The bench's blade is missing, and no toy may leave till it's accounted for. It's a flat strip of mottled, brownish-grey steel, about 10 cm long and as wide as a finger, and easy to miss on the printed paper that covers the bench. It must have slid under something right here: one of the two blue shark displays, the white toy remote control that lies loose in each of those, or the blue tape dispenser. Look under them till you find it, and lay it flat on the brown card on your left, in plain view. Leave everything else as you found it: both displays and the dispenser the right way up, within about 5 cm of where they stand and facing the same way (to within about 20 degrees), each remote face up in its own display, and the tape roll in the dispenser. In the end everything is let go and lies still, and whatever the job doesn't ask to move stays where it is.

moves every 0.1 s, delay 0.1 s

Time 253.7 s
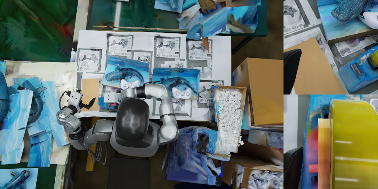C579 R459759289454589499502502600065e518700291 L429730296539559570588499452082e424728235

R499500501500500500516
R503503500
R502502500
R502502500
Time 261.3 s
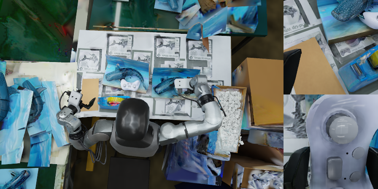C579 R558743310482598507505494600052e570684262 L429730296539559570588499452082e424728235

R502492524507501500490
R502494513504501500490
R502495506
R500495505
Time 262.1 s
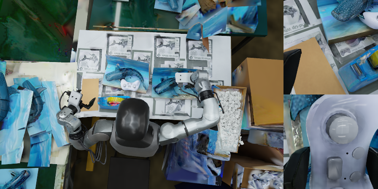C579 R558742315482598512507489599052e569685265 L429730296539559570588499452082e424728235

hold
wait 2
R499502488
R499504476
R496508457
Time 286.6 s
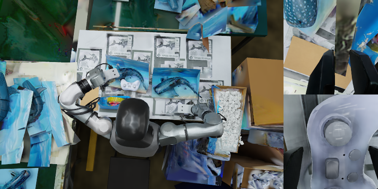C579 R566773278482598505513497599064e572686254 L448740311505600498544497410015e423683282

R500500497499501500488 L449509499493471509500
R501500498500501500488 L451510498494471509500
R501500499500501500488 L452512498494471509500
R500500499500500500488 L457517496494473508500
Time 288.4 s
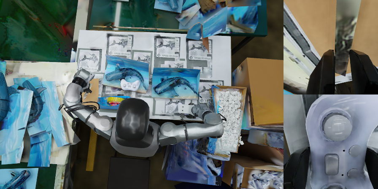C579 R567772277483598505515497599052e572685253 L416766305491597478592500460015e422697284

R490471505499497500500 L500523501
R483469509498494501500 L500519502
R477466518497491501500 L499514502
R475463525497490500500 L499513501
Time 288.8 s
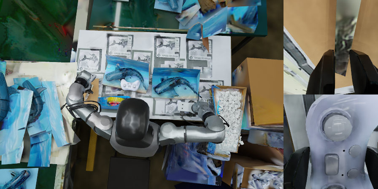C579 R562761280482598503511499599052e572681251 L416774305491597478592500460015e424700285

R483472540498493500500 L499508500
R491483549 L499504499
R499505545 L499501499500500500517
R504518535502502500500 L499501499500500500517
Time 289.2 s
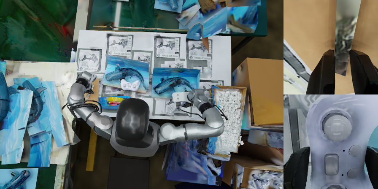C579 R557756292482598498503503600052e571682256 L416775306491597479592500460018e424702285

R503522521 L499490499500500500511
R503519515503502500500 L499479499
R502515510 L497469500
R501513509 L493467498
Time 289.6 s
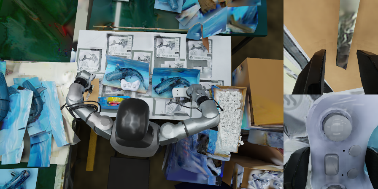C579 R558765297482598497504504600052e569687265 L416769307493598481592499461031e423698284

R501506508 L477468498
R500502508 L465470499
R500502507503500499515 L453473501498500503500
R500501507503500499515 L447475502499501503500
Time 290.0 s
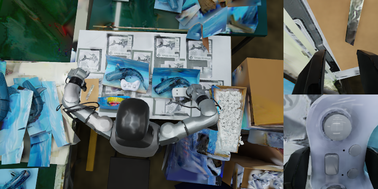C579 R558766299481598498505503600056e569688266 L407758308493598480592498461031e422693283

R500500504501499500510 L452479501499501503500
R500499504 L460482501
R500499504 L476488501
R499499502 L487494499
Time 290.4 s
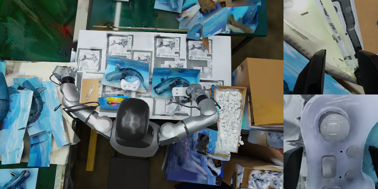C579 R558766299481598499505502600066e569689267 L394752309492598481592500461031e422693283

R499499502 L494498498
R499499502 L497500498
L497500498
L497500498
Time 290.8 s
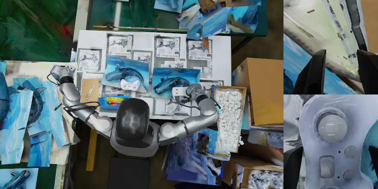C579 R558766300481598499504502600066e569689267 L394752309492598481592500461031e423693284

L498500498
hold
hold
hold
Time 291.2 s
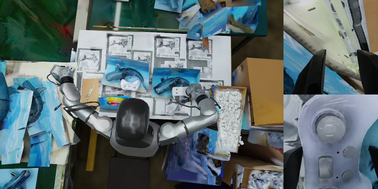C579 R558766300481598499504502600066e569688266 L393752309491598480592500460031e423693284

R502490500
R504481499
R504470498
R504466496
R502461490
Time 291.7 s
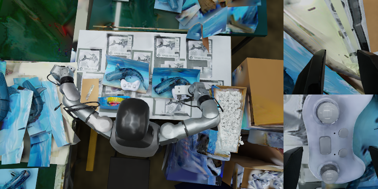C579 R560756300482598501505500600066e570684262 L393752309491597480592500460031e423693284

R499460484
R496460478
R494462476
R494469478
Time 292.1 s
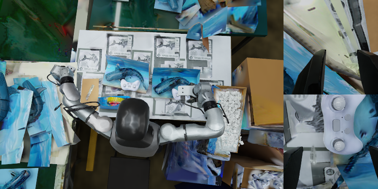C579 R560741294481598501506500600066e571679252 L393752309491597480592500460031e423693284

R495475482
R496486490
R497494496
R498500498
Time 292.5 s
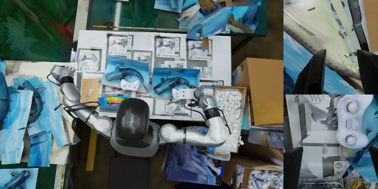C579 R559735290481598500505501600066e571677245 L393752309491597480592500460031e423693284

hold
hold
hold
hold
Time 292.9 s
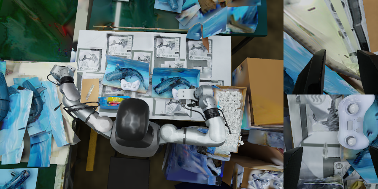C579 R559735290481598499504501600066e571677245 L393752309491597480592500460031e423693284

hold
hold
hold
hold
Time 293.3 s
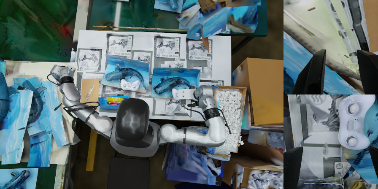C579 R559735290481598499504502600066e571677245 L393752309491597480592500460031e423693284

hold
hold
hold
hold
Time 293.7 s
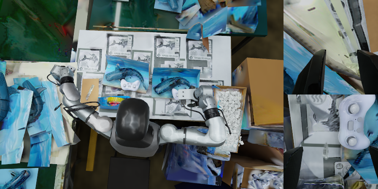C579 R559735290481598499504502600066e571677245 L393752309491597480592500460031e423693284

hold
hold
hold
hold
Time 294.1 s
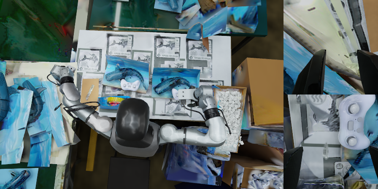C579 R559735290481598499504502600066e571677245 L393752309491597480592500460031e423693284

done
